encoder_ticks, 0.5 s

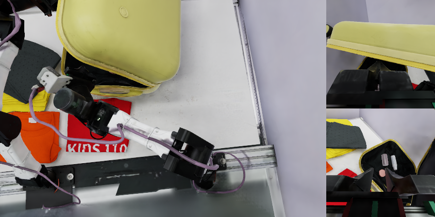R joints 60 105 80 4 32 -16, 344 98 223, 86 43 -28, 51 -74 44, 37. L joints -11 126 123 21 69 -17, 513 46 381, 17 -98 10, -99 -16 2, 0. Camera 66 -159 885, 20 -2 -98, -10 -100 0
2726,3237,2963,2093,2412,1862,37,1925,3483,3443,2281,2835,1851,0

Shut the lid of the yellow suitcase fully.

2685,3370,3126,1924,2165,2031,36,1925,3483,3443,2281,2835,1851,0
